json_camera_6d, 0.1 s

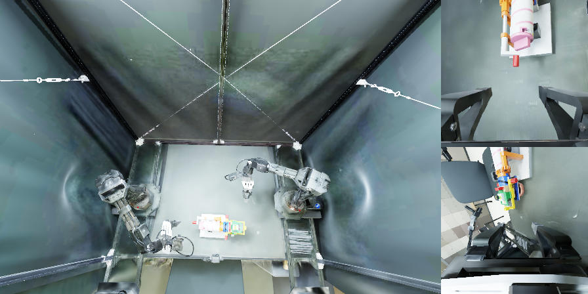R 147 282 1050, -13 95 28, 16 -26 95, 63. L -220 433 977, 47 2 88, -4 100 0, 63. Camera 1252, 3 -43 -90
{"right": {"position": [0.147, 0.282, 1.050], "rotation": [-0.978, -0.167, 0.123, 0.164, -0.261, 0.951], "gripper": 0.063}, "left": {"position": [-0.220, 0.433, 0.977], "rotation": [0.883, 0.037, -0.468, -0.044, 0.999, -0.005], "gripper": 0.063}}

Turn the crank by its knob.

{"right": {"position": [0.144, 0.273, 1.047], "rotation": [-0.976, -0.184, 0.118, 0.165, -0.265, 0.950], "gripper": 0.064}, "left": {"position": [-0.224, 0.435, 0.967], "rotation": [0.880, 0.032, -0.473, -0.048, 0.999, -0.021], "gripper": 0.063}}
